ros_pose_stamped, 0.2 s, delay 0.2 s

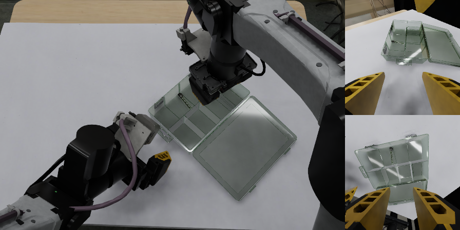R 339 -76 115, 5 2 -100, 58 -82 1, 43. L 246 58 57, 62 -54 -56, -64 -77 3, 72. Camera -1 0 706, 43 2 -90, 1 -100 -1
right_pose: {position: {x: 0.3385, y: -0.0757, z: 0.1151}, orientation: {x: -0.953, y: -0.302, z: -0.029, w: 0.002}}
right_gripper: {position: 0.0435}
left_pose: {position: {x: 0.2456, y: 0.0585, z: 0.0566}, orientation: {x: 0.834, y: -0.294, z: 0.433, w: 0.173}}
left_gripper: {position: 0.0722}

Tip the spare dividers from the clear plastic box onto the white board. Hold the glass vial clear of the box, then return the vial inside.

right_pose: {position: {x: 0.3560, y: -0.0435, z: 0.0932}, orientation: {x: -0.935, y: -0.354, z: -0.012, w: 0.000}}
right_gripper: {position: 0.0352}
left_pose: {position: {x: 0.2473, y: 0.0503, z: 0.0410}, orientation: {x: 0.816, y: -0.322, z: 0.443, w: 0.182}}
left_gripper: {position: 0.0717}
